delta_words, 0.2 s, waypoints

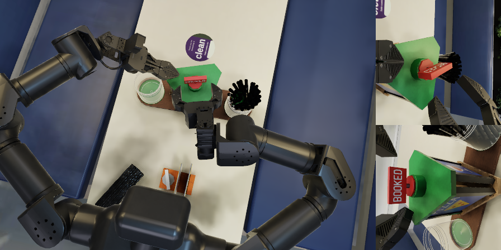R 20 979 295, -5 65 76, -100 2 -8, 94. L -53 1032 355, 81 56 -16, -19 0 -98, 0. Camera 1259, -1 98 17, 100 1 0

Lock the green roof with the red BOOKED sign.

R right 5 up 18 near 15 tipaway 1 L left 1 down 2 away 1 tipaway 0
